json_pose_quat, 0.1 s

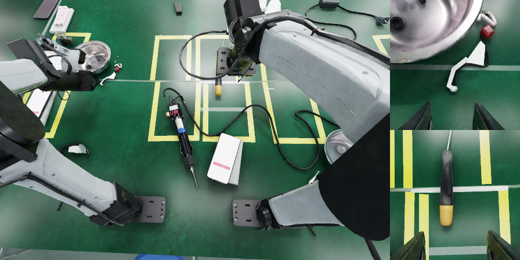R 418 -89 153, 49 2 -87, 0 -100 -3, 56. L 434 417 62, 62 -3 -79, -3 -100 2, 36. Camera 53 4 559, 36 3 -93, 3 -100 -2
{"right": {"position": [0.418, -0.089, 0.153], "rotation": [0.013, -0.967, 0.004, -0.256], "gripper": 0.056}, "left": {"position": [0.434, 0.417, 0.062], "rotation": [0.013, 0.945, -0.011, 0.326], "gripper": 0.036}}

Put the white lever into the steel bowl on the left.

{"left": {"position": [0.445, 0.418, 0.044], "rotation": [0.017, 0.957, -0.042, 0.288]}}
